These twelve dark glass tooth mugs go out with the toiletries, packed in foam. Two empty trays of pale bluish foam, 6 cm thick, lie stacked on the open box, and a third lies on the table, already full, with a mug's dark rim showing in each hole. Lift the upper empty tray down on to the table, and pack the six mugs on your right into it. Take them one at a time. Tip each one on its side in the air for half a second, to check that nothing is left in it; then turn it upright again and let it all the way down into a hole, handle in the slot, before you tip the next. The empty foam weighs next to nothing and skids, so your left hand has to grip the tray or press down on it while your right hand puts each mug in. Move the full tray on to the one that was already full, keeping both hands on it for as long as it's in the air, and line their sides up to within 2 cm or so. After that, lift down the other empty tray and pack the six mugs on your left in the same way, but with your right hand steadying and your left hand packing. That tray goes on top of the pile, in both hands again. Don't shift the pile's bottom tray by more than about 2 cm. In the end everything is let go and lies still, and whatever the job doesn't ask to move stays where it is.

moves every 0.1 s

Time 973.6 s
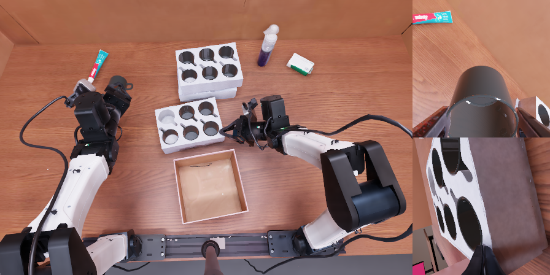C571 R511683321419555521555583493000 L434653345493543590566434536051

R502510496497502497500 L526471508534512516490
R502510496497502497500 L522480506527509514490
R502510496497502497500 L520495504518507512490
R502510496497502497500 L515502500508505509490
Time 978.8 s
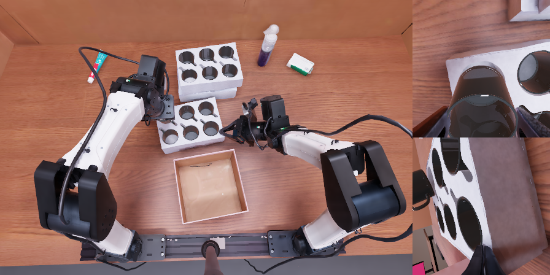C571 R511683320419555521555583493000 L464674331503597522600495506051

R502510496497502497500 L499507498498500501490
R502510496497502497500 L499509497
R502510496497502497500 L499511497497500501490
R502510496497502497500 L499512496496500501490
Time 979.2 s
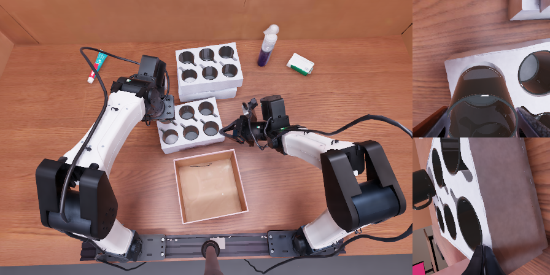C571 R511683320419555521555583493000 L464675331503598521600495506051

R502510496497502497500 L498514496496500501490
R502510496497502497500 L498515496495499501490
R502510496497502497500 L499515497491500502490
R502510496497502497500 L499515498487500503490
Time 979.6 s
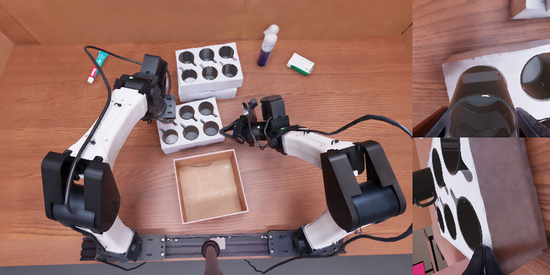C571 R511683320419555521555583493000 L465677332502599517600497506051

R502510496497502497500 L500515501486500503490
R502510496497502497500 L500516503485500503490
R502510496497502497500 L501521503488500503490
R502510496497502497500 L501525503491501502490
